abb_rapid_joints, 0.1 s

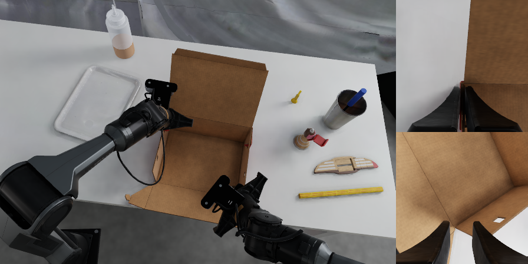R joints 59 77 -40 -35 43 30, 176 -79 131, 49 16 -86, 79 -50 36, 21. L joints -33 100 -66 17 39 -41, 369 123 106, 47 -3 -88, -4 -100 1, 5. Camera -2 14 851, 42 2 -91, 14 -99 5
T_ROB_R: MoveAbsJ [59.3,77.3,-39.6,-34.8,43.0,30.4], vmax, fine, tool0;
T_ROB_R: g_MoveTo 21.0;
T_ROB_L: MoveAbsJ [-33.1,99.9,-66.4,17.1,39.0,-40.6], vmax, fine, tool0;
T_ROB_L: g_MoveTo 4.8;

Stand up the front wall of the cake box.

T_ROB_R: MoveAbsJ [67.7,77.5,-34.7,-39.9,40.0,31.2], vmax, fine, tool0;
T_ROB_R: g_MoveTo 21.6;
T_ROB_L: g_MoveTo 0.1;
